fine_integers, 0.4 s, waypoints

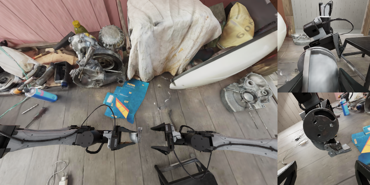R 4 -69 200, 0 100 -8, 91 -4 -42, 86. L 4 34 236, 1 -100 2, -100 -1 2, 45. Camera 59 -1 713, 34 3 -94, 3 -100 -2
363,-6892,20019,-14571,-9299,-8542,8585,440,3353,23624,12063,-11762,12123,4511

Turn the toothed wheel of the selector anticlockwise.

415,-6223,22775,-14017,-8818,-8673,8664,143,3676,23004,12038,-12072,12115,0
